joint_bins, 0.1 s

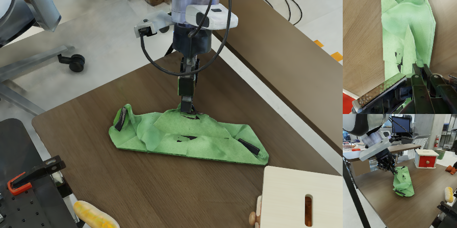R joints 30 62 -16 -67 -5 103 57, 624 147 49, -30 -41 -86, 50 70 -51, 9. Camera 299 -386 809, 30 54 -78, 88 -48 0

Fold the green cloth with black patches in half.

128 130 128 130 128 128 128 1
